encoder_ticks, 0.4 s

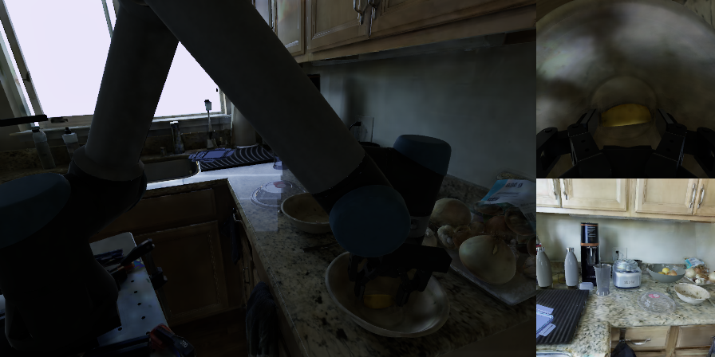R joints -225 -58 110 -136 -90 89, 477 -287 27, -7 7 -99, -72 69 10, 65. Camera 98 -480 424, 53 77 -37, 81 -58 -4
-510,1384,3299,505,1021,3063,65

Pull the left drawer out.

-503,1358,3308,510,1015,3061,66
